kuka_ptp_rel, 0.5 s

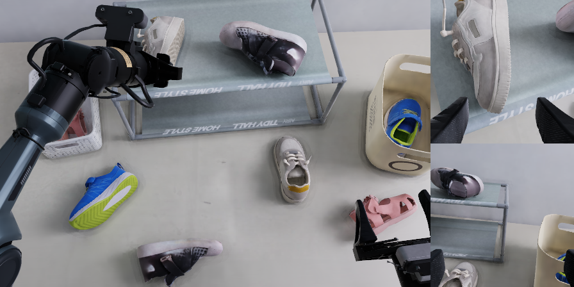R joints 8 2 0 6 9 -9, 187 -280 243, 99 11 -8, 12 -99 7, 100. L joints -23 95 -91 -4 50 -7, 435 126 281, 59 -25 -77, -24 -96 12, 60. Camera 9 8 855, 43 0 -90, 0 -100 0

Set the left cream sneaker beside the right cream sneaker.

L: PTP_REL {A1 0.47, A2 1.33, A3 -1.47, A4 1.12, A5 -0.49, A6 0.22}
L: GRIP(61.3)
